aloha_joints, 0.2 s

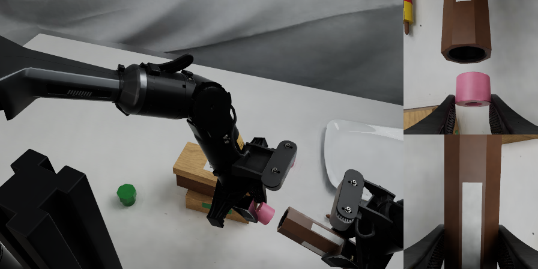R joints -1 78 -35 33 54 -102, 201 -201 118, 6 45 -89, 99 -14 0, 42. L joints -44 107 -75 -24 46 65, 216 -69 135, -1 -43 -90, -98 19 -8, 29. Camera -100 -86 616, 66 23 -72, 32 -95 0
[-0.769, 1.863, -1.305, -0.411, 0.811, 1.129, 0.29, -0.015, 1.357, -0.612, 0.577, 0.947, -1.780, 0.42]

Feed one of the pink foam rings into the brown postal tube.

[-0.769, 1.863, -1.316, -0.422, 0.811, 1.123, 0.19, 0.030, 1.362, -0.606, 0.590, 0.915, -1.759, 0.31]
